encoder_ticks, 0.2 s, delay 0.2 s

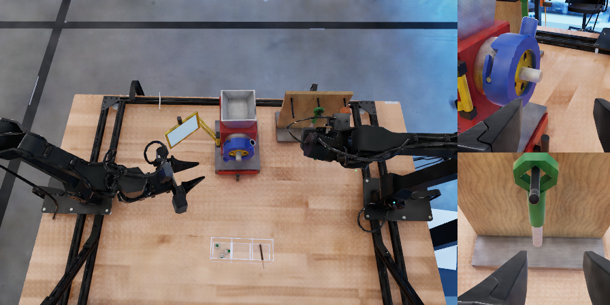R joints -8 70 56 -63 48 75, 155 -254 199, 76 4 -65, 4 -100 -2, 29. L joints -14 65 24 26 -38 -9, 16 111 205, 40 -89 -20, -91 -40 -1, 39. Camera -308 19 1022, 43 1 -91, 2 -100 0
1957,2850,2683,1334,2589,2899,29,1886,2789,2326,2347,1616,1946,39

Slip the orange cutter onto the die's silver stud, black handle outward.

1718,2629,2673,1321,2380,2707,30,1920,2859,2328,2380,1669,1928,40
